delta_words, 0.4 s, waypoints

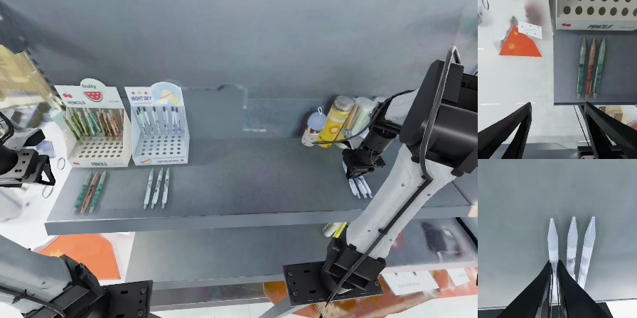R 381 562 411, 0 100 0, 100 0 8, 9. L -452 461 291, -2 99 16, 100 0 9, 69. Camera 565, 4 77 63, 100 -5 0

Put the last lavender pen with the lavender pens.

R right 0 open 15 L right 0 tipaway 0 open 1
